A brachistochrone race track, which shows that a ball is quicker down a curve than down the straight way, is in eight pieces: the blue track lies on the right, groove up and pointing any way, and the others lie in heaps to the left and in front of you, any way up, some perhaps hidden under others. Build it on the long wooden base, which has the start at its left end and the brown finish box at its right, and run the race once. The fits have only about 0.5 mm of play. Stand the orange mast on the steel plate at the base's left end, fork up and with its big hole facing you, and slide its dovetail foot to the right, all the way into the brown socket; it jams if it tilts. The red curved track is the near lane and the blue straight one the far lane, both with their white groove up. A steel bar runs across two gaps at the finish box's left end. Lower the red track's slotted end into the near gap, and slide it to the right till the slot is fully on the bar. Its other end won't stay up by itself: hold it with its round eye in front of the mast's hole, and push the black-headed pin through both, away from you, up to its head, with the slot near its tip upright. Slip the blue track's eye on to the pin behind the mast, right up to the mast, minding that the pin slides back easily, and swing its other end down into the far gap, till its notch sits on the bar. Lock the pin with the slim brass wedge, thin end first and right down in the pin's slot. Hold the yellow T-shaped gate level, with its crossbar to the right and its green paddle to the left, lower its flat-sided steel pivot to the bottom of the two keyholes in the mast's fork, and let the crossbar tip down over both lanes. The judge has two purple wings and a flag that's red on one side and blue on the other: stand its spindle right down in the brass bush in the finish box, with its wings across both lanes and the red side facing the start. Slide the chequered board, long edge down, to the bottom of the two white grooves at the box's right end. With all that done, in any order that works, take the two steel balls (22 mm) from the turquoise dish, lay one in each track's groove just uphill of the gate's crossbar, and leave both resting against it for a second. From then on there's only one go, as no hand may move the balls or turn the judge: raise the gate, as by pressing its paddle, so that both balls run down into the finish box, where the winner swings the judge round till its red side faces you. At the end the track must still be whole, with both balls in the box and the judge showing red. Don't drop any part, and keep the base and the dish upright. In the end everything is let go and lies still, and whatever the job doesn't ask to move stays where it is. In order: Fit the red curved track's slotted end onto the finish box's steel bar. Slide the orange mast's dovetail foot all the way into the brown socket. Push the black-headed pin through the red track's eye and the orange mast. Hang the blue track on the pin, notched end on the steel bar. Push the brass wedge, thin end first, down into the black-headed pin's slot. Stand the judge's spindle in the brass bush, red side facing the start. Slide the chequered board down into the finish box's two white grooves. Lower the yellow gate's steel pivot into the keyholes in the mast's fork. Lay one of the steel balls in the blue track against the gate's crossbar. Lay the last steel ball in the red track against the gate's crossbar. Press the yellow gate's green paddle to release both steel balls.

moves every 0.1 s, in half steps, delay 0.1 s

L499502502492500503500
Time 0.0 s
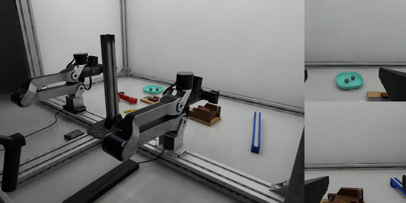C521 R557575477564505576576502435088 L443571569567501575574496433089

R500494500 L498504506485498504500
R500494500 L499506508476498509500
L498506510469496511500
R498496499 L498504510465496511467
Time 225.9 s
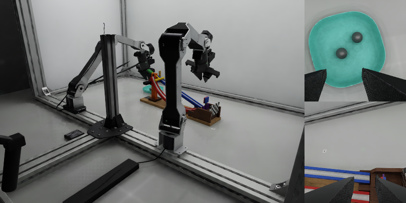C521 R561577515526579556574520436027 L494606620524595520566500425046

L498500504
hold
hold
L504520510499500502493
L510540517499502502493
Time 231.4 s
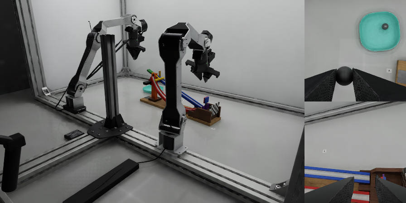C521 R561577515526579556574520436027 L470565611500592538578524443022

L524482458501518507490
L550506458499524506490
L559520464497524507490
L562526468497524507490
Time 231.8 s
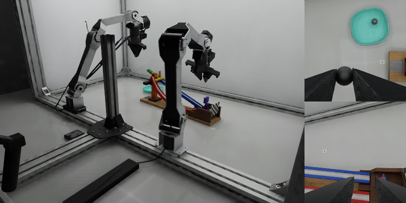C521 R561577515526579556574520436027 L478563603502592538569527433022

L539518480498516504490
L536514476498516504490
L544518469498520504490
L559524458496526505490
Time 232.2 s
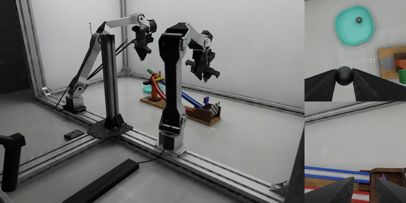C521 R561577515526579556574520436027 L487567598503593537558528424022

L540520473497518503490
L535518474497516503490
L542518463498520504490
L556522450497526503490
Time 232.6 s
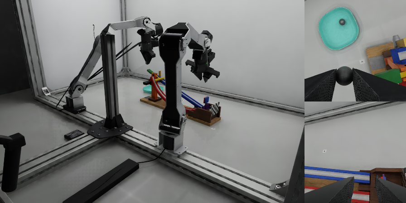C521 R561577515526579556574520436027 L495571591504594535547529416022

L541520465497518503490
L532518470497516501490
L531516468499516502490
L536518461498518504490
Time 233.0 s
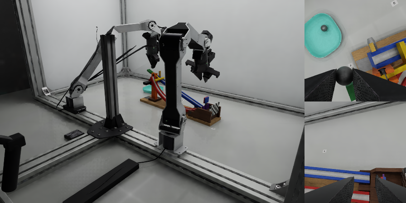C521 R561577515526579556574520436027 L503575584506594533535529411022

L532516466497516503490
L519514480497510501490
L512506483497508501490
L512504483499508502490
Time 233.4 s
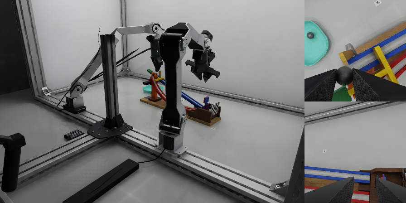C521 R561577515526579556574520436027 L507579580507595531527529408022

L514504482498508499490
L512508483497506501490
L507508488497504501490
L510508487499506502490
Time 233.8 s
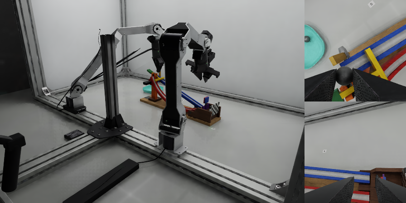C521 R561577515526579556574520436027 L509580577507595531523529407022

L510506487500506500490
L508502491
L504500495
hold
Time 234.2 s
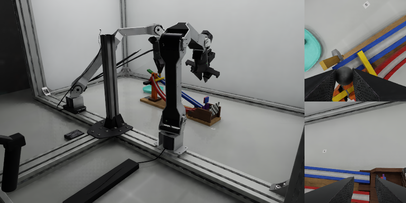C521 R561577515526579556574520436027 L511580575508595531521529406022

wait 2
L500508500
L500516500
L498514499
L497508501
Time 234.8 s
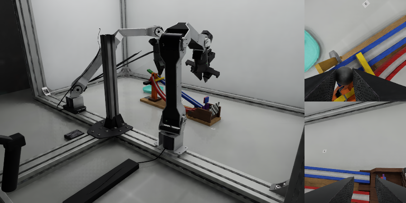C521 R561577515526579556574520436027 L511584575507595530521528406022

L501506503
L501510503
L499508502
L497506501
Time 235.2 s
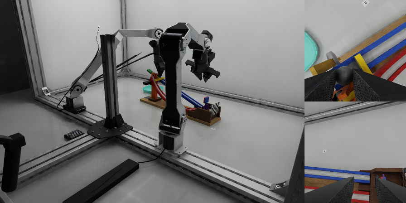C521 R561577515526579556574520436027 L511586575507595531520529406022

L498506504
hold
hold
L500496500
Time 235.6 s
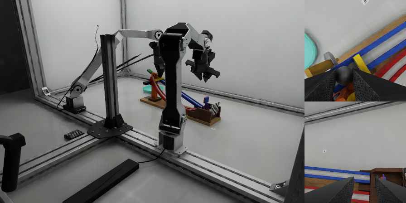C521 R561577515526579556574520436027 L511587575507595531520529406022

L500496500
L500496500
hold
hold
hold
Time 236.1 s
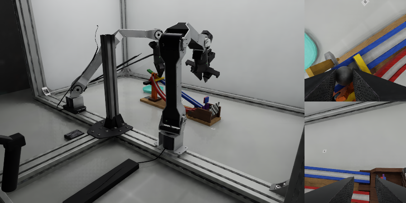C521 R561577515526579556574520436027 L511586575508595531520529406022

hold
L499500502500500500514
L499500502500502500507
hold
hold
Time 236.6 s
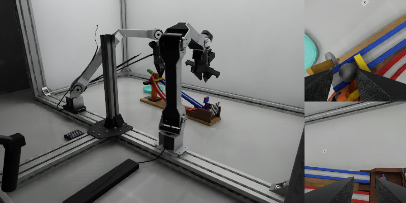C521 R561577515526579556574520436027 L511586575508595530520528406029

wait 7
L501494498
L501490494
L497478503
L492470514
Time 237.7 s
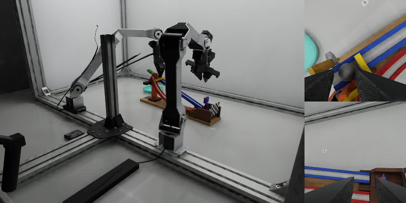C521 R561577515526579556574520436027 L511584575508595530519528406029

L482466538499502502500
L475470554498504504500
L480480542
L478482541500504500500
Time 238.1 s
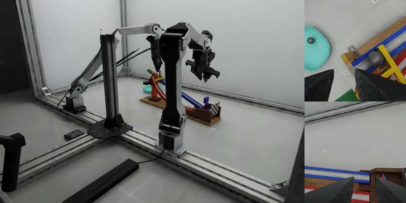C521 R561577515526579556574520436027 L506579585507595531518529406029

L472482545499508502500
L464482559498504504500
L476486540
L479488534500504500518
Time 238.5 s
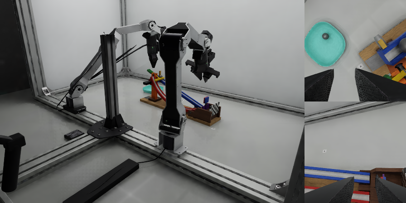C521 R561577515526579556574520436027 L500575595507595531515530406029

L470488539499508502518
L457482555499504502510
L468486539
L473490532497504501500
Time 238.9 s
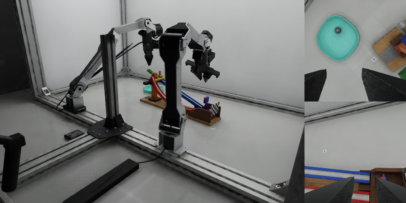C521 R561577515526579556574520436027 L493572604507595531511530405046

L467490536497508501500
L455486550499504502500
L464502554495506496500
L482520551491510490500
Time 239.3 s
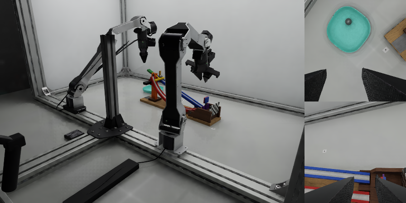C521 R561577515526579556574520436027 L486571612508595529504528404046

L507548540488510486500
L523564532486510483500
L525564517485510485500
L527568514485510485500
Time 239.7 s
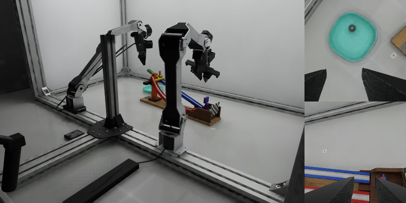C521 R561577515526579556574520436027 L489580620521596520500520402046

L529568514484510480500
L524564515486510483500
L521570513484510480500
L523568512486512477500
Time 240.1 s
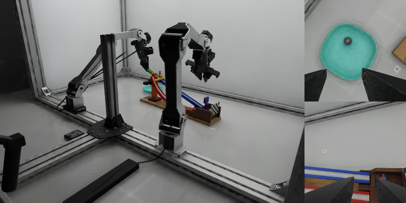C521 R561577515526579556574520436027 L494592623536593509495512401046

L516558509488510482500
L511554505489508485500
L512544503491508485500
L508536501492506488500
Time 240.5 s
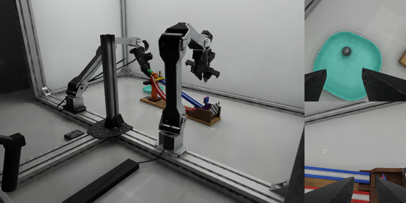C521 R561577515526579556574520436027 L497601625548588501489507401046

L506532501494504489500
L506524501495504491500
L504520500496504494500
L504518500497504492500
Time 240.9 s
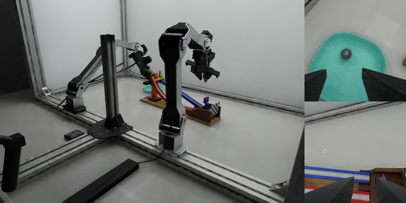C521 R561577515526579556574520436027 L498606626554584497487504401046

L504516500497504492500
L503518499497502492500
L505518498497502492500
L502514494
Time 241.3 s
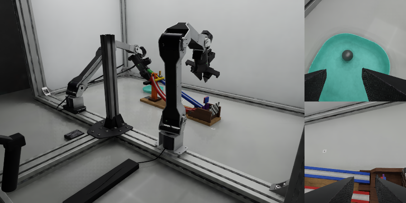C521 R561577515526579556574520436027 L498608626558581495485504401046

L502506496
L503502497
L503502497
L503502497
L502504496
L502502496
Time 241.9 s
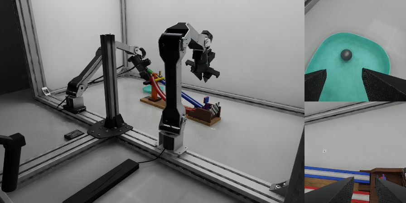C521 R561577515526579556574520436027 L498609626559581494485503401046

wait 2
L517514496500500500493
L529528493500500500493
L536540492
L534538493
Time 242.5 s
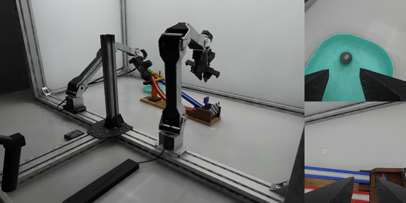C521 R561577515526579556574520436027 L503614625559580493484503401040

L524530499
L516518503
L514514502
L514512502
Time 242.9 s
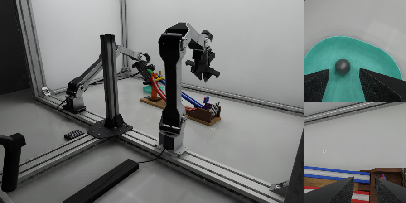C521 R561577515526579556574520436027 L506619624559580493484503401040

L513514501
L510514502
L510512502
L510510502
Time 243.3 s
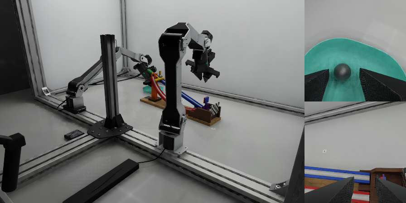C521 R561577515526579556574520436027 L508621624559580493484503401040

L510510502
L507506503
L504504502
hold
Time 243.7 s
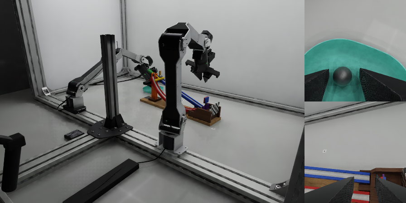C521 R561577515526579556574520436027 L509623624559580493484503401040

hold
hold
hold
hold
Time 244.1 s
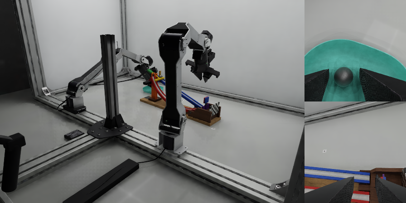C521 R561577515526579556574520436027 L510623624559580494485503401040

hold
hold
hold
L500500500500500500470
L500500500500500500470
